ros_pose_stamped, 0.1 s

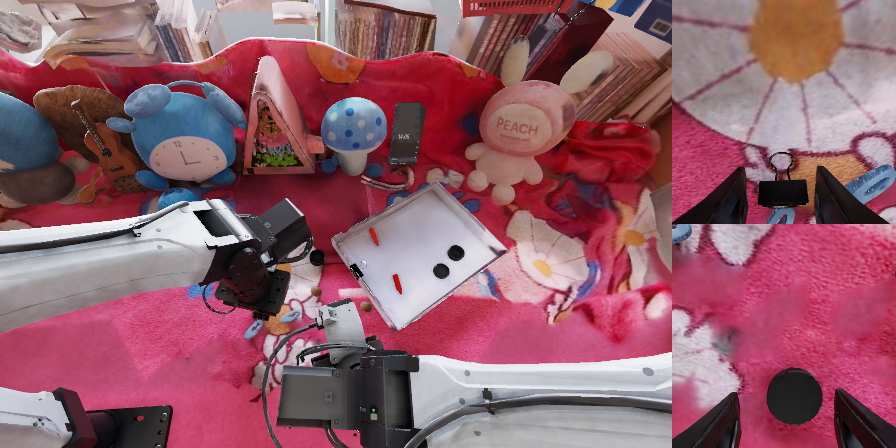R 81 -61 18, 33 9 -94, 27 -96 0, 55. L 186 76 21, 0 0 -100, -28 -96 0, 41. Camera 35 -26 547, 50 -7 -86, -7 -100 4
right_pose: {position: {x: 0.0809, y: -0.0611, z: 0.0177}, orientation: {x: -0.976, y: -0.133, z: -0.172, w: 0.023}}
right_gripper: {position: 0.0554}
left_pose: {position: {x: 0.1861, y: 0.0764, z: 0.0207}, orientation: {x: 0.990, y: -0.144, z: -0.001, w: 0.000}}
left_gripper: {position: 0.0406}

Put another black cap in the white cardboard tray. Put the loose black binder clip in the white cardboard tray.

right_pose: {position: {x: 0.0809, y: -0.0629, z: 0.0148}, orientation: {x: -0.976, y: -0.132, z: -0.171, w: 0.020}}
right_gripper: {position: 0.0563}
left_pose: {position: {x: 0.1859, y: 0.0752, z: 0.0141}, orientation: {x: 0.990, y: -0.143, z: -0.008, w: -0.004}}
left_gripper: {position: 0.0413}
